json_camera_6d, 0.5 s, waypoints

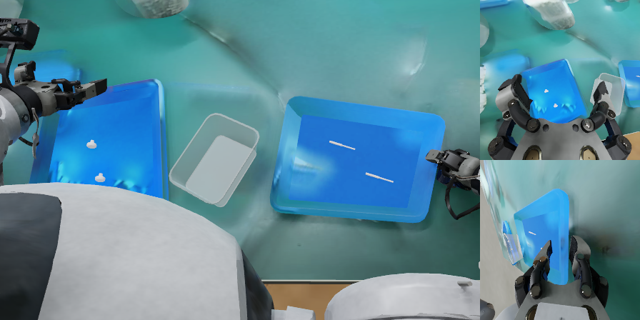R 351 1 867, -29 -26 92, 80 46 38, 34. L -283 -135 822, 30 -45 84, 95 12 -27, 121. Camera 858, -17 -43 -88
{"right": {"position": [0.351, 0.001, 0.867], "rotation": [0.523, -0.849, -0.070, 0.800, 0.461, 0.385], "gripper": 0.034}, "left": {"position": [-0.283, -0.135, 0.822], "rotation": [-0.021, -0.886, -0.464, 0.955, 0.119, -0.272], "gripper": 0.121}}

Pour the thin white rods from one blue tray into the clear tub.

{"right": {"position": [0.341, 0.002, 0.881], "rotation": [0.525, -0.848, -0.072, 0.796, 0.459, 0.393], "gripper": 0.000}, "left": {"position": [-0.283, -0.135, 0.822], "rotation": [-0.021, -0.886, -0.464, 0.955, 0.119, -0.272], "gripper": 0.121}}
